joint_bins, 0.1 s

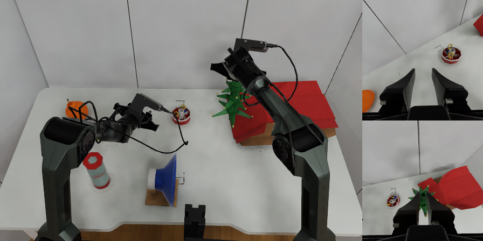R joints 26 118 -115 -30 62 47, 519 -159 263, 62 -16 -77, -22 -97 2, 13. L joints -16 118 -57 -8 -24 23, 494 157 102, 82 -22 -53, -40 -88 -25, 39. Camera -235 9 980, 62 1 -79, 2 -100 0

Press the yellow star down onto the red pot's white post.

128 128 128 128 128 128 0 133 124 127 122 140 136 103
